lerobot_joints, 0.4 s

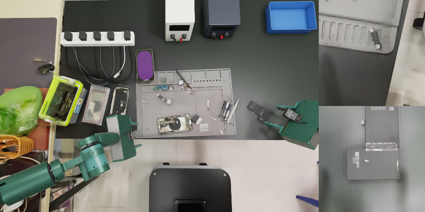R joints -84 73 96 -82 38 72 -51, 482 -279 72, 27 39 -88, 82 -57 0, 71. L joints 43 60 -6 -76 -62 50 16, 406 259 34, 5 -28 -96, -98 -19 0, 80. Camera 421 140 814, 13 3 -99, 1 -100 -3
{"right_j1.pos": -83.6, "right_j2.pos": 73.1, "right_j3.pos": 95.8, "right_j4.pos": -82.1, "right_j5.pos": 38.5, "right_j6.pos": 71.9, "right_j7.pos": -51.2, "right_grip.pos": 89, "left_j1.pos": 43.5, "left_j2.pos": 59.7, "left_j3.pos": -6.4, "left_j4.pos": -75.6, "left_j5.pos": -61.6, "left_j6.pos": 49.7, "left_j7.pos": 15.9, "left_grip.pos": 100}

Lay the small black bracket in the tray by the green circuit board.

{"right_j1.pos": -84.0, "right_j2.pos": 73.2, "right_j3.pos": 95.8, "right_j4.pos": -81.9, "right_j5.pos": 38.5, "right_j6.pos": 71.7, "right_j7.pos": -51.2, "right_grip.pos": 90, "left_j1.pos": 43.7, "left_j2.pos": 59.9, "left_j3.pos": -6.1, "left_j4.pos": -75.1, "left_j5.pos": -61.5, "left_j6.pos": 49.2, "left_j7.pos": 16.0, "left_grip.pos": 49}
